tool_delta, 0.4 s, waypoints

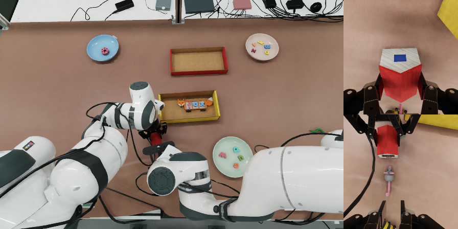R -46 822 52, -4 98 19, 97 -1 24, 27. L -101 902 184, 9 93 -36, 97 0 25, 52. Camera 938, -2 94 33, 100 2 0

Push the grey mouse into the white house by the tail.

R492481516500504502501 L500500500500500499460
